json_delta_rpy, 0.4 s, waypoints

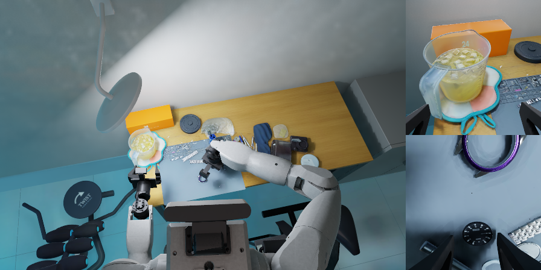R 494 -74 18, -1 -1 -100, 59 81 -2, 44. L 459 239 138, 95 -2 -32, -3 -100 -2, 89. Camera 45 14 1327, 43 -3 -90, -6 -100 0

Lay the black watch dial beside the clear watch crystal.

{"right": {"position": {"x": -0.6, "y": 0.9, "z": -7.3}, "rotation": {"roll": -0.1, "pitch": 0.2, "yaw": 0.1}, "grip": 0.50}}
